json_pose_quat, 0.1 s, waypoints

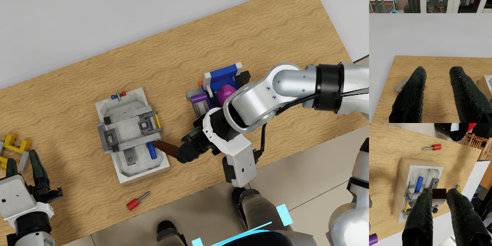R 221 17 203, -2 59 -81, -23 78 58, 15. L 312 271 204, 95 -2 -31, -2 -100 0, 25. Camera 85 78 951, 24 -10 -97, -38 -92 0
{"right": {"position": [0.221, 0.017, 0.203], "rotation": [0.026, -0.115, 0.943, 0.311], "gripper": 0.015}, "left": {"position": [0.312, 0.271, 0.204], "rotation": [0.008, 0.810, -0.009, 0.586], "gripper": 0.025}}

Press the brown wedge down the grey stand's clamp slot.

{"right": {"position": [0.239, 0.031, 0.228], "rotation": [-0.048, 0.045, 0.938, 0.340], "gripper": 0.000}, "left": {"position": [0.312, 0.272, 0.204], "rotation": [0.010, 0.811, -0.008, 0.586], "gripper": 0.026}}
